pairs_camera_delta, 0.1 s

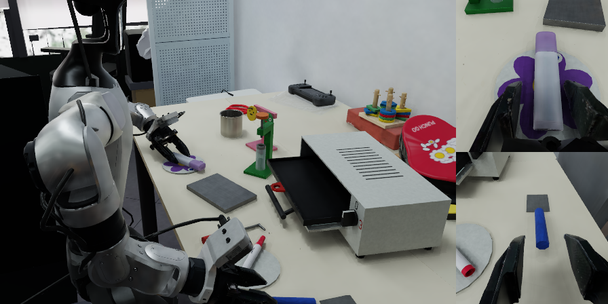R 53 202 611, 87 29 40, 27 40 -88, 39. L -127 13 1139, 68 67 -29, -62 32 -72, 44. Camera 510, 0 -91 -42

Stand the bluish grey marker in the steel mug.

R: position x=+0 y=+0 z=+0 grip=+1 | L: position x=+0 y=+2 z=-1 rotation rx=+0.5 ry=+0.6 rz=+0.6 grip=-1
